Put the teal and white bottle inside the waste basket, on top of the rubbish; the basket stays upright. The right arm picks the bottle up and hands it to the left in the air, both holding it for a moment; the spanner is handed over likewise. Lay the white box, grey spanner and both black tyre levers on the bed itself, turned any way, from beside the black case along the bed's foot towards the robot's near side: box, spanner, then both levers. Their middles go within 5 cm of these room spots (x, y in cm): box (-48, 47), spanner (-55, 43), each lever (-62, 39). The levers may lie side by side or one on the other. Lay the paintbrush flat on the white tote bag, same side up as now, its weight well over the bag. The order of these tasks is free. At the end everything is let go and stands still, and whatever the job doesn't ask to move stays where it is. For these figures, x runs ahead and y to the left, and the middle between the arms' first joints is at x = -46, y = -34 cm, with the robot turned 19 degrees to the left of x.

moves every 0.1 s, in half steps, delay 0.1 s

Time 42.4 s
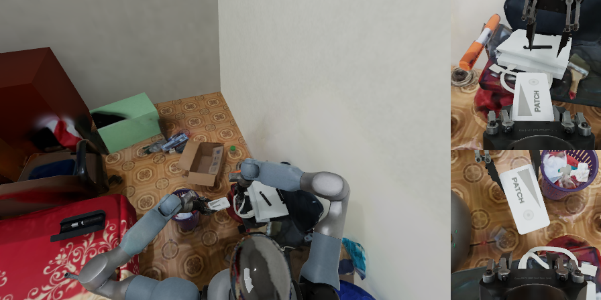C550 R516778392479598500497499600045e597666343 L478779382561569538553500415063e383718277

R581520513498554498490e511450468 L376470447505448495490
R586520518501554496500 L379472444503448495490
R588524518499554496500 L381474442503448496490
R588524517499554496500e497464477 L379478442504446499490
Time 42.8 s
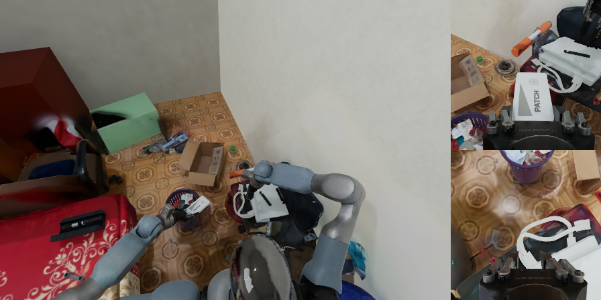C550 R532782395481598507538501592035e602659338 L451771373543564563582500443063e382695248

R588524518499554496500e498472481 L382480438505444497490
R588524518499552496500 L383484437505444497490e563390415
R588532518498550498500 L381484436504442499490e566404430
R588538518498550498500e493490496 L381488432502440498490
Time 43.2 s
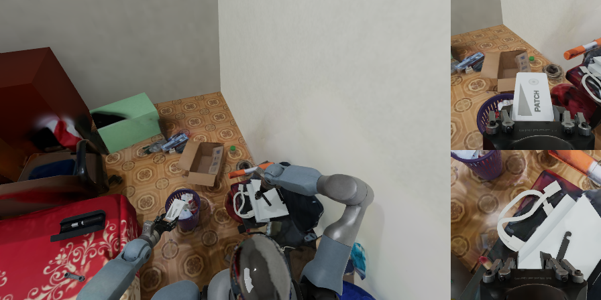C550 R549786400487598513571500570035e603656335 L423766362513560579599501483063e393674228

R581550515498540498500e472490506 L385488433504440499490
R581552521501530496500 L385488433504438501490
R561558519500522498500 L388492431504436501490
R542566513498514500500e469522530 L390492432504438501490
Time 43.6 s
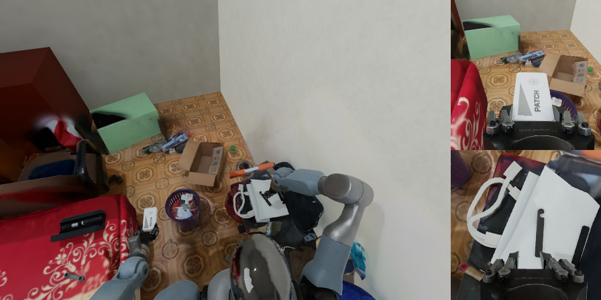C550 R564797403491598516586500551035e601657337 L397763348474557578595501531063e403665219

R521560508e452518533 L394494429504438501490e511490494
R516552510 L394494429504436501490e497498505
R505538507 L401504426502438500490
R501526504 L402502430502438502490
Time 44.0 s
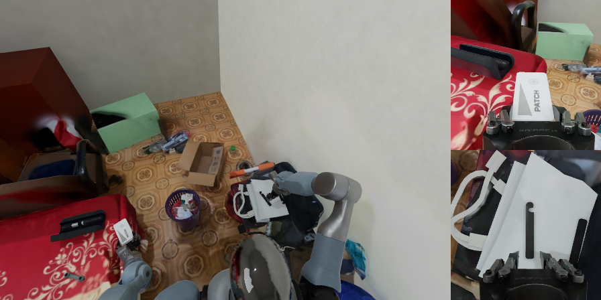C550 R566807404491598515587501549035e596661341 L374762332440555559570500571063e403666218

R499512504e478500508 L400506432502440502490
R500504502e474494505 L401506438502442502490
L401514447502450502490
L404518461502458502490
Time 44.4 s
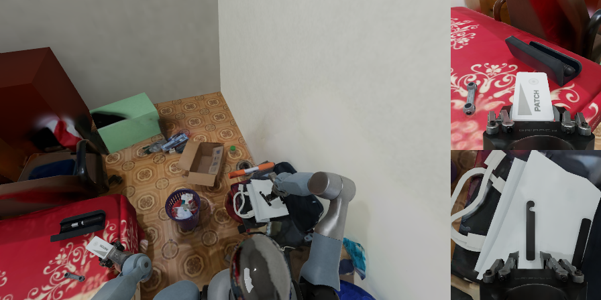C550 R566809405491599515587501549035e594662343 L353764318420553529534500594063e396673224

L408528471500470500490
L413532488502482500490e482514529
L426530493500490502490e485510523
L440530496
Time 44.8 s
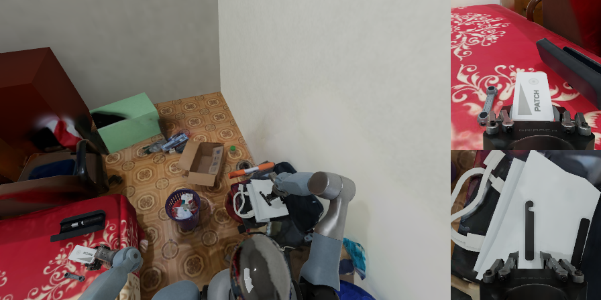C550 R566809405491598515587501549035e593662343 L336770314417553516519500598063e392677229

L462522498
Re489496502 L474516497
Re489496502 L490510500
L496506499
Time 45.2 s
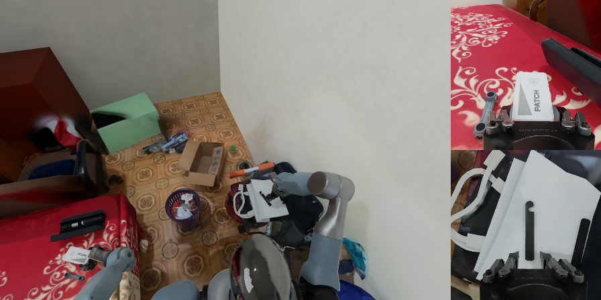C550 R566809405491598515587501549035e593661343 L330773314416552516519500598063e390678231

L500504500
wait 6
R498504502 L500504500
R497508504 L500508500
R494516507 L500514500
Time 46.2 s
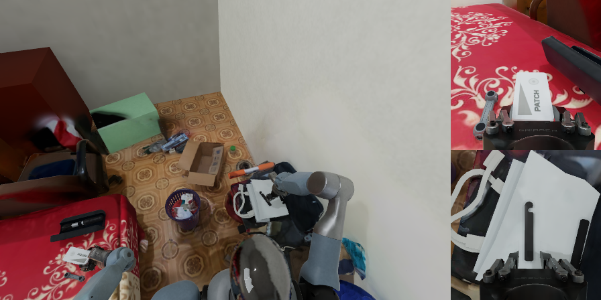C550 R566809406491598515587500549035e592662343 L330774314417553516519501598063e390679231

R492524509 L500518500502498498490
R489528514 L500518500
R487532516 L498516500
R487530514500498498500 L498512500
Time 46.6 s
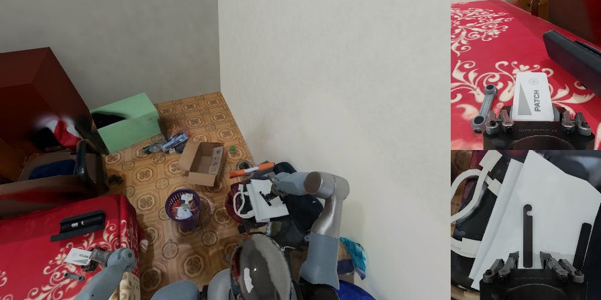C550 R565814409491598515587500549035e590666346 L330778314417554516518500598063e389680233

R487526512 L500508500
R490518510 L500502502500500502515e497514493
R494514507 L500500500500500502515e500514490
R496508501500500500465e510510502 L500500500500500500513
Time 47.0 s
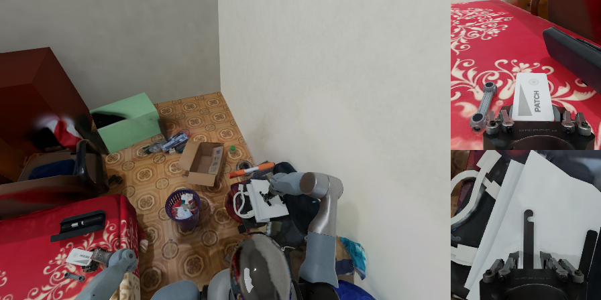C550 R564817411492598516587499549035e588670348 L330779314417553516518500598073e388682233

R496506497500500500465e510506500 L500498500500500500505
R497504493498500502476
R499504494498500500484
R499504494498500500484
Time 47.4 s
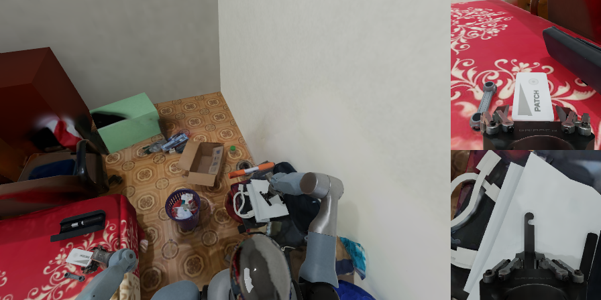C550 R563817411492598516587499549017e589670348 L330779314417553516519500598078e388682232

R499504494498500500484
R497504493 L502490500
R497504495 L504480499
R499504496 L514460503500502498500
R499504496 L522446505500506498500
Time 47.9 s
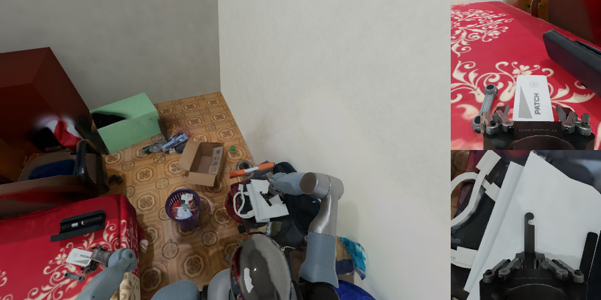C550 R564817411492598516587499549017e589670348 L331775314417554515519501598078e390680229

R497494495500498500490 L541438521502518500465
R495484493500496500490 L561440531502526500465
R486460491502488502490 L584456546500540498475
R480442490504482503490 L598470559500552498493
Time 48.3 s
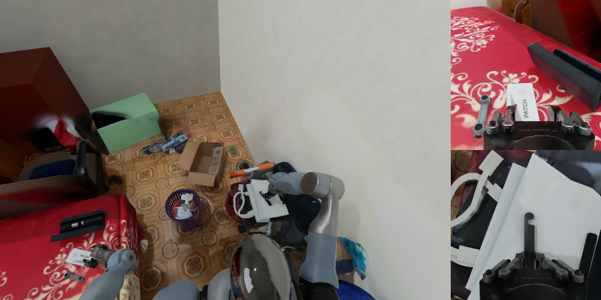C550 R562814410491598516585500553017e589667346 L342764320422554531537500593044e397674221

R462428484504472503490 L610486562500558498500
R447422479504464503490 L614498563498560498500
R428430473502454502490 L617506557495560497500
R411442465502448502490 L615506557495560497500e527460498
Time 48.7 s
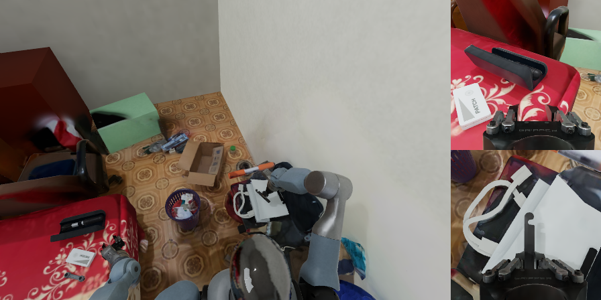C550 R553799407485598515569499573017e588657341 L366762335444555562574500567044e404667215

R398458460500444502490 L613506556496560497500e517464508
R393470457500440502490 L613506554495560497500
R388478458500440500490e474500505 L612508552494560499500
R389482456500440500490e478510510 L609506556496558501500
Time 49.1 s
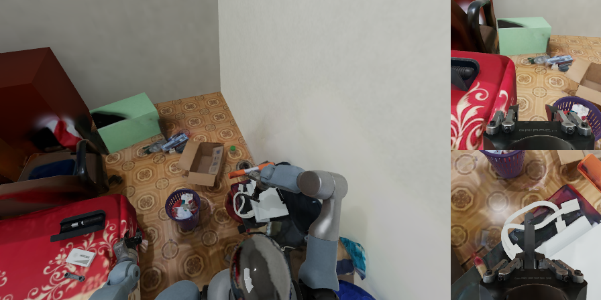C550 R532792399480598508531499595017e580653340 L391762347478557579596500527044e405663217

R382486457500440502490 L611512554494558499500
R384488457500438500490 L614510552494558499500
R399488465500446500490e466522517 L610512552494556501500
R412490469500454500490e482528519 L612512552494556501500e447532567
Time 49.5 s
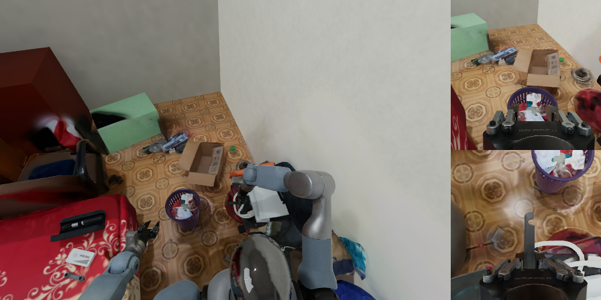C550 R510789390480598498487499599017e572654341 L416765358513561578599500484044e398668225

R437494479498470502490 L612512550494556501500e444542574
R452494484500480502490 L613516548495554503500
R478498495502490500490e518522514 L613516548495554503500
R493500496e535528518 L615516547493554503500
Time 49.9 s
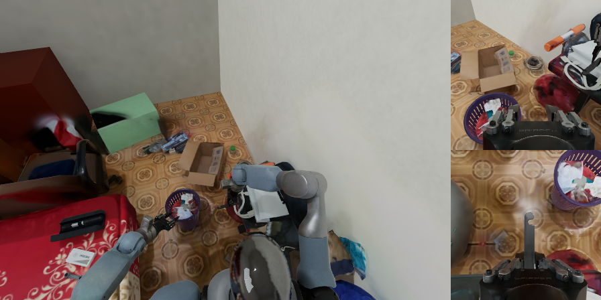C550 R501787387481598495471499596017e570658343 L440769367541566563584500445044e387682241

R495502497 L611514548495552503500
R495502497 L613512546497550504500
R496500497e526524512 L613514546497550504500
Re532528515 L617512547497550504500
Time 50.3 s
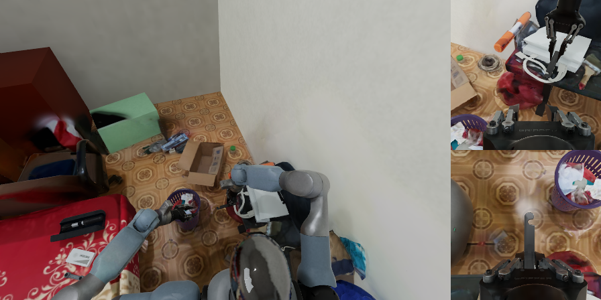C550 R501787387481598496471499596017e575661345 L464774374559571539555500417044e381710264

R495502495 L603508544497542504500
R495502495 L590506537500536502500
L560504527500524502500
Re517518508 L539504516498516502500
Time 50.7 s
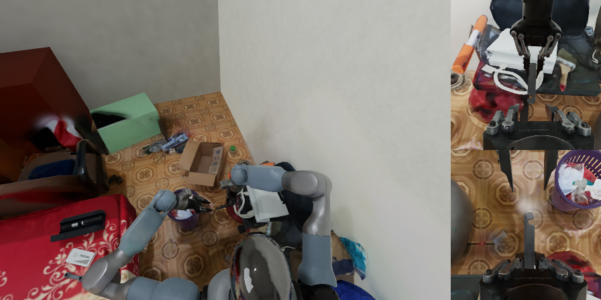C550 R501787387480598495471499596017e578664347 L483777380565573522531500405044e386731286

Re517518508 L516502510500508502500
R497502495 L507500504
hold
hold
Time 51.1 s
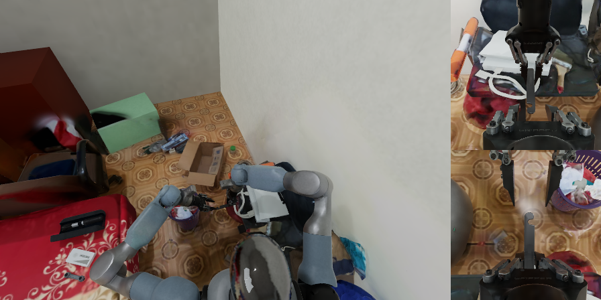C550 R501788387480598495471499596017e580665347 L485777382565574519528500404044e389733292

hold
L504504501
L509508504
L521518506500502498500
L529528510
L535536509498502500500e511502525
L537538510e512500529
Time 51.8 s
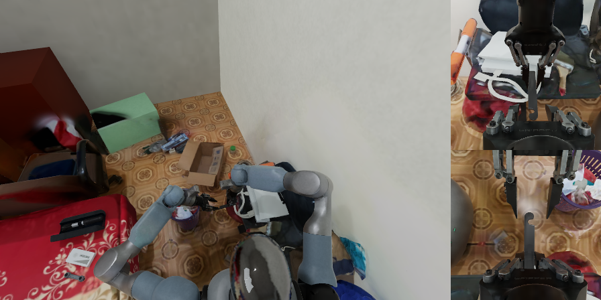C550 R501788387480598495471499596017e580666347 L490782383566573519527500404044e391735295

L529530510500502500500
L525526507
L515520505
L512516501
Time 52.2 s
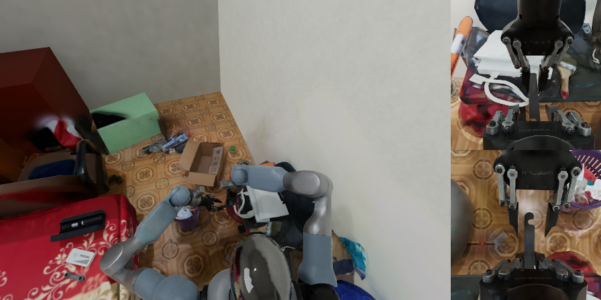C550 R501788387480598495471499596017e580666347 L495787385566573518526500404044e392736299

L504508501500500500460e497486505
L502504498500502500460e495484505
L496500501500500500468
L498498502500500500483
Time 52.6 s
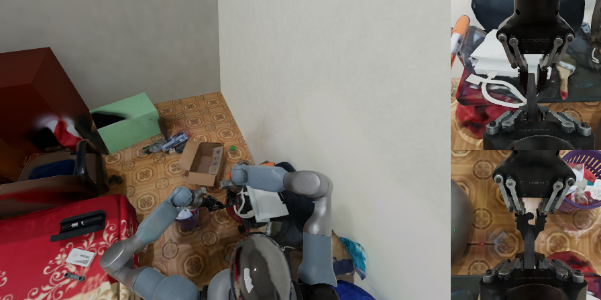C550 R501787387480598495471499596017e580666347 L496788385566573517526500403017e393735299

L498500502500500500483
L500500502500500500483
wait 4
R500500500498500500519
R500500500498500500519
R500500502500500500516
R499500504502500500505
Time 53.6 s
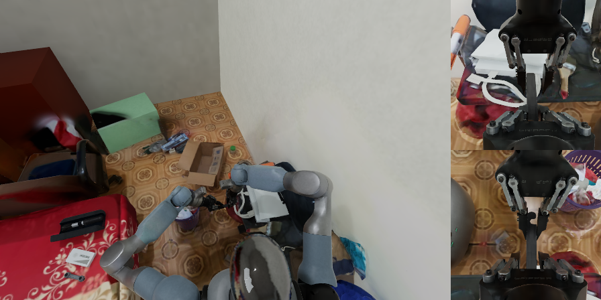C550 R501788386480598494471500596034e580666348 L496788385566573517526500403017e393735300

hold
hold
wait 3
R504490503
R509480504
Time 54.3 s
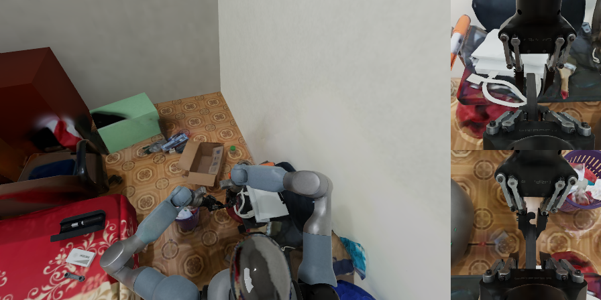C550 R501787387480598495471500596034e581665347 L496788385566573518526500403017e392734299

R527464508500506500500 L488496491500494498490
R541456511500512500500 L473490484500488498490e475474464
R562460517502526500500 L443484468500478498490e456458425
R576468518504536501500 L425478456503470496490
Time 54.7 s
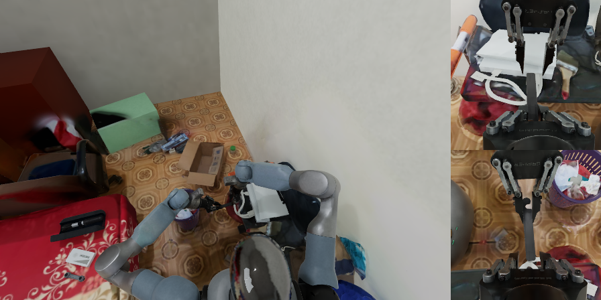C550 R509779389479598497481499598034e587661343 L490785383566571525535500406017e388729289

R588490517504546499500 L406472439503462495490
R589504515505552497500e546470465 L399468428503458495490
R592516511505554497500e530466465 L391468424503456496490
R597516516505556495500 L394472423503456496490
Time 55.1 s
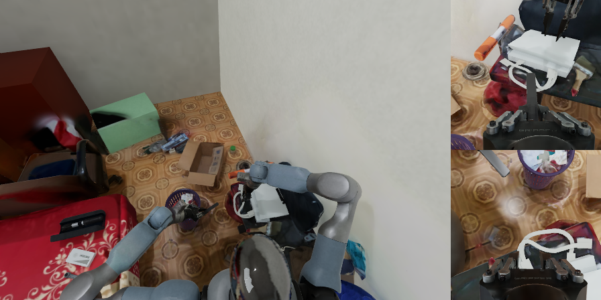C550 R526779394481598509519494598034e599657337 L468778372558567547563500423017e381708261

R599518515503556496500 L392476420502454498490
R593518515503556496500e517480477 L393480416500452498490
R591518515503556495500e492468478 L395480417500452498490
R594516520506556493500 L393482418500452498490
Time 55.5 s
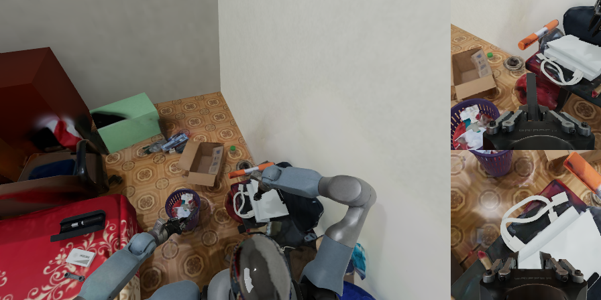C550 R546783398490598518558491581034e604654333 L444771357538564567586501450017e391676236

R596518518503556495500 L393480418500450498490e598388422
R594520518503556495500e471476494 L393482418500450498490e601402435
R594524522503554495500e449472501 L395488415500450500490
R603526526502550490500 L393488416500448500490
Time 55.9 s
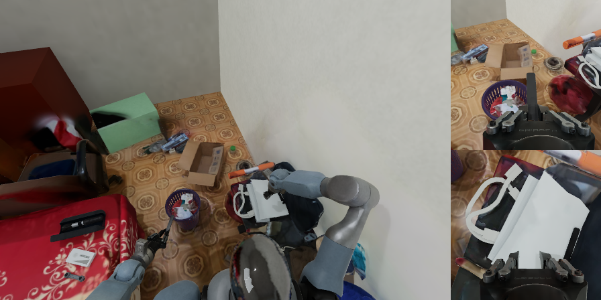C550 R565788401501598522585487551034e602652332 L421767341512562577599500485017e410656220

R597538524502544492500 L395488417500446500490
R583550524501534496500 L393488416500446500490
R564560517500522498500e490532530 L397490415498446498490
R551564519500514498500e487536532 L396492413498446500490e566470485
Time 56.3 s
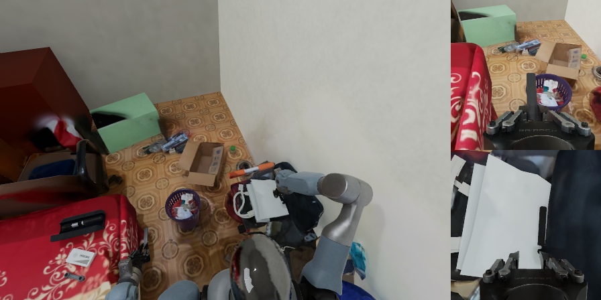C550 R582797406510597522595484527034e599655336 L398764324481562576597500525017e427647212

R530558512500506498500 L398494411498448500490e553474493
R518552512 L398498409496446499490
R509536508 L397500409494446499490
R505524507 L399500407495446497490
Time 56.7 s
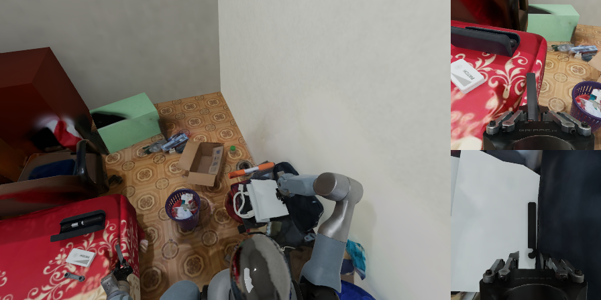C550 R586807407512597521595483525034e598661340 L377763305454564561579500561017e436644209

R501510506 L397500407496446497490
R499504504 L398502409496446497490
L400506412496448497490
L403510416497450495490
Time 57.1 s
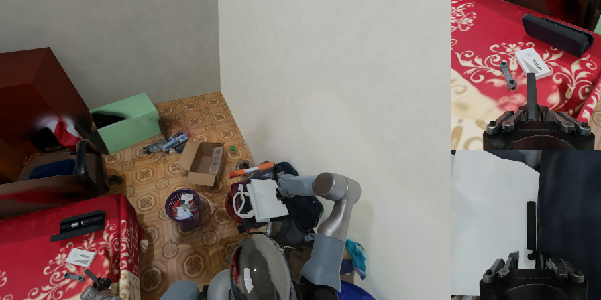C550 R587809408512597521595483524034e598663342 L356764285435567536548500588017e435645209

L407520425497456495490e450514516
L413528439498464498490e439520520
L429536457498474498490
L445540470498482498490
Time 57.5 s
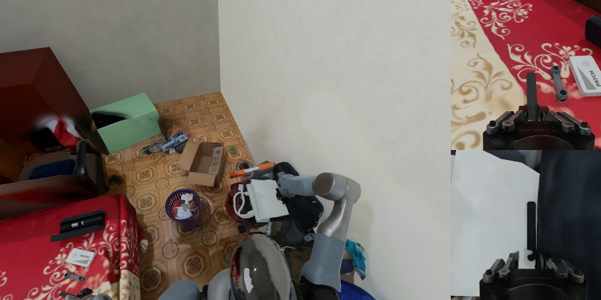C550 R587809408512597521595483524034e598663342 L339771272431570516522500597017e426648211

L464530486500492500490
L479522494
L490510498
L496504499
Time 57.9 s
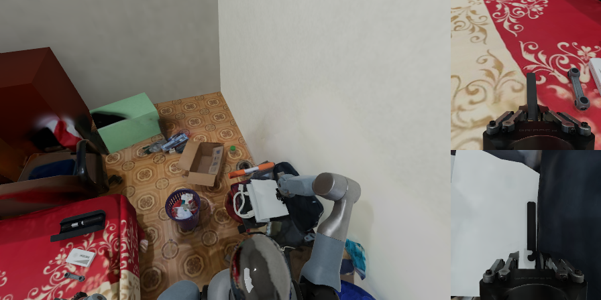C550 R587809408512597521595483524034e598663342 L334775270430570513519500598017e420652213

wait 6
R500502502 L500502502
R499506504 L500506502
R500512508 L500512500
R499518512 L500518498
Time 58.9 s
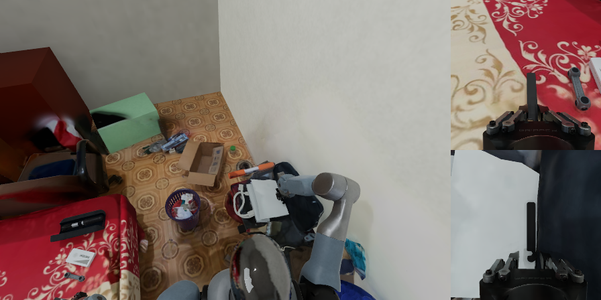C550 R587810409512597521596483524034e598664343 L334777270430570514519500598017e418653213

R498524518 L500518498498498500490
R498526520 L502518500
R500524518 L500512500
R501522516 L500508498
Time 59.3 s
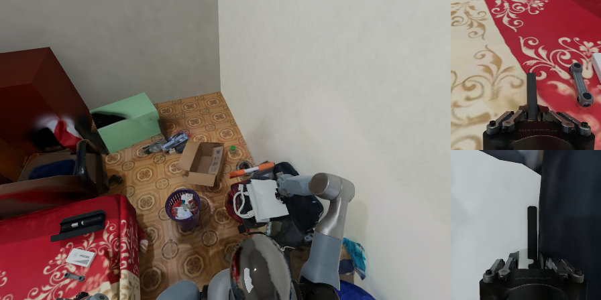C550 R587815412512597521596483524034e596668345 L334780270430571513518500598017e416654214

R499514512 L498502498500500500515
R498510508 L500502500500500500515
R499504506498500500465 L500500500500500500513
R499502504498500500465 L500500498500500500505
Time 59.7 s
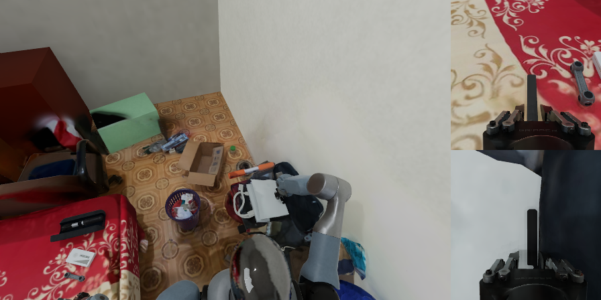C550 R586817414511597520596484525024e596671347 L334780270430570513518500598030e415655214

R505502503500500498477
R506502499500500498483
R505502497500500498483
R505502497500500498483
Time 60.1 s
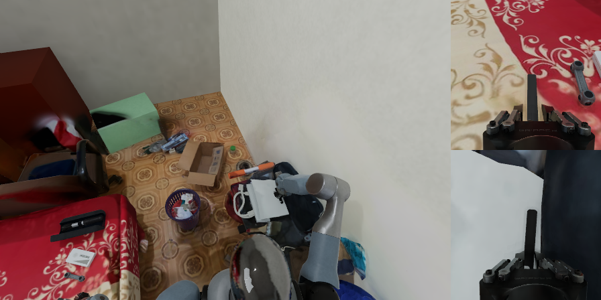C550 R586817415512597521595483524017e595671347 L334780270430570513518500598031e416655214

R505502495 L502490500
R505502495 L504480499
R505502497 L516462503500502500500
R505502497e511504498 L523448507500506500500
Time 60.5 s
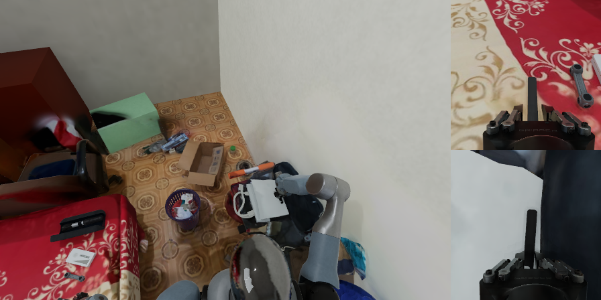C550 R586817415512597522595483524017e596671347 L335776270430570513519500598031e420652213

R503492495498498502490e516496493 L541440527500516502511
R499484494499496504490 L555440542499524504511
R491460494500490508490 L578458565501538504508
R485444493499484512490 L589472580503548505500
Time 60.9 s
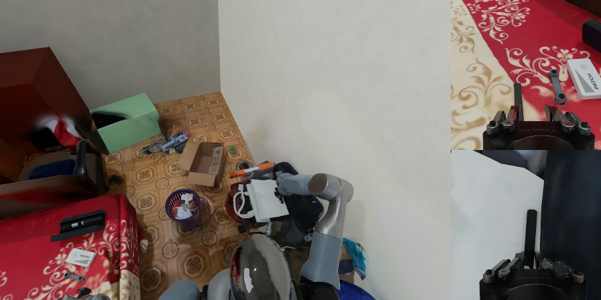C550 R584814414508597522595486529017e598668344 L345764279431567527537500593042e431646211

R475430491499476514490 L602490587502554502500
R462426484497468514490e495438466 L602498587502556502500e522480511
R441432477497462514490e471440473 L604502587504556503500e507484516
R432440475498456510490 L603502585502554502500
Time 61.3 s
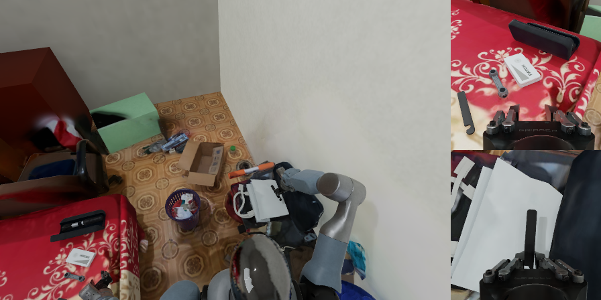C550 R575800412492598520586497550017e599659339 L366762299446564555572500570042e437642211

R417458466497452505490 L603504585502554500500
R403468467497450504490 L602502589502554500500
R387476464498446502490e445478501 L602504587502554500500
R387482464500446500490e444484505 L604504587502556500500
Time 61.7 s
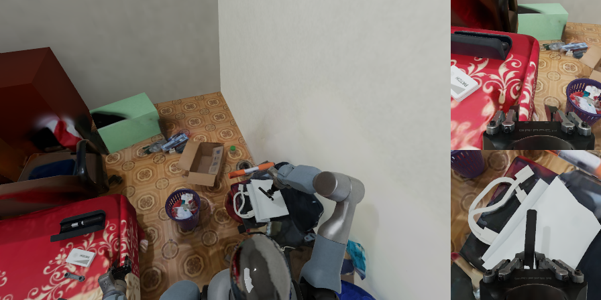C550 R556793405483598513562500579017e592653337 L387762317472563572593501536042e432643213

R385486462500446500490 L603508583500554500500
R385488462500446500490 L601508583500554500500
R385488464500446500490 L606508581500554500500
R385488464500446500490e472514515 L602510579498552500500
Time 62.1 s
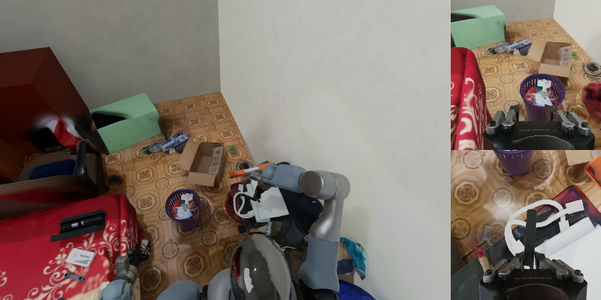C550 R533790397480598505525500597017e581652339 L410763334503563578600500496042e419647219

R387488466500446500490e480522518 L604512577498552500500
R381488463500448502490 L604512577498554502500
R394488470500452500490 L605512575498552502500e413550576
R411490475500458500490e468522516 L602512577498550502500e413564584
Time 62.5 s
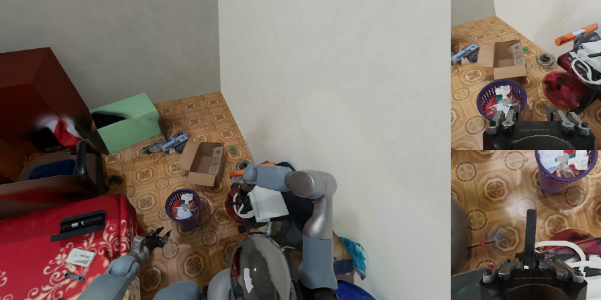C550 R510788389480598496486501599017e574655342 L432766350532564570591500459042e402658231

R439492487502472500490e500528518 L605516573495552503500
R455494489500484502490 L605514575497550504500
R480496496500494502490 L603514575497548504500
R494500501e526520512 L605514573497548504500
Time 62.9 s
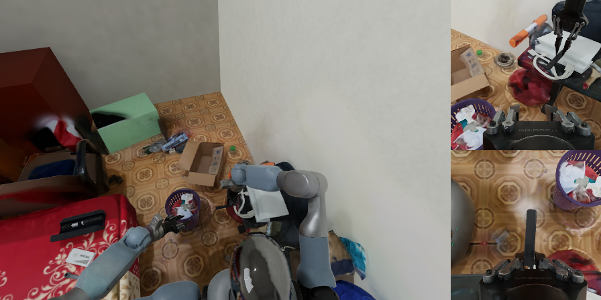C550 R501787386480598494472501596017e571659344 L455771363553569550569500427042e387685250

Re538526516 L605512575500546502500
R496500497 L606508577500544500500
R496498497 L599502576498538498500e543660654
Re523518509 L588496568500534502500e543560646
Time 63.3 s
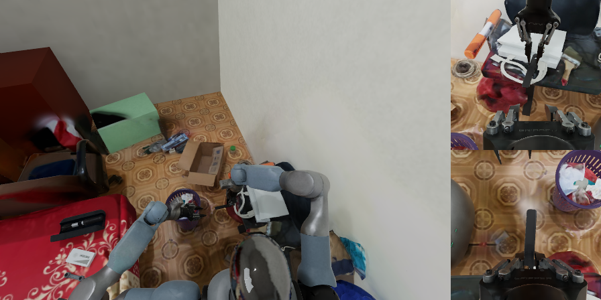C550 R501787387480598494472500596017e575662346 L476776375564571528540499409042e384729273

Re527522510 L552504546501524504500
L539502529500516502500
L513504515500506502500
L507498508e500492508
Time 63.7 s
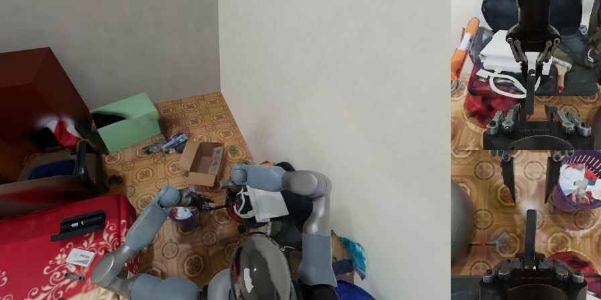C550 R501787387480598494472500596017e578664347 L485776382565573519528500404042e389735290

Le496490501
hold
hold
hold
